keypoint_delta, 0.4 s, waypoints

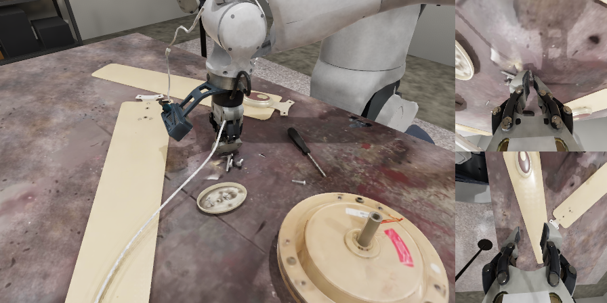R -71 183 758, 23 91 -35, -61 -15 -78, 41. L -10 372 451, -8 100 -4, -39 0 92, 6. Camera 384, 0 65 76, 100 0 0

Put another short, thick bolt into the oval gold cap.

R500500500503501504497499497 L500475501502499494497499505
